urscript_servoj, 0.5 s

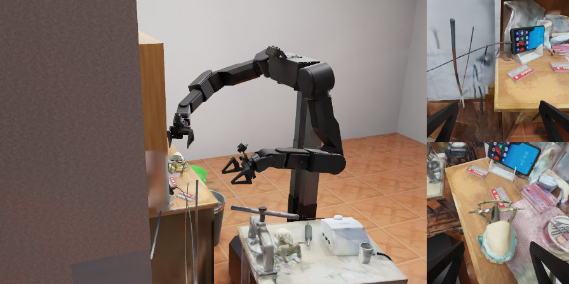R joints -59 44 85 -79 -62 25 15, 500 -134 114, 35 73 -59, 89 -45 -1, 81. L joints -11 -8 4 112 10 -2 -32, 404 244 103, 94 -3 -35, -3 -100 1, 99. Camera 1017 1669 815, -34 -88 -34, -93 36 0
servoj([-1.0349, 0.7596, 1.4783, -1.3831, -1.0788, 0.4351, 0.2541]) # right
rq_move(48) # right
servoj([-0.1942, -0.1363, 0.0762, 1.9503, 0.1682, -0.0304, -0.5503]) # left
rq_move(2) # left

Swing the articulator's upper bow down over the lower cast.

servoj([-1.0429, 0.7726, 1.4419, -1.4185, -1.0865, 0.4376, 0.2514]) # right
rq_move(46) # right
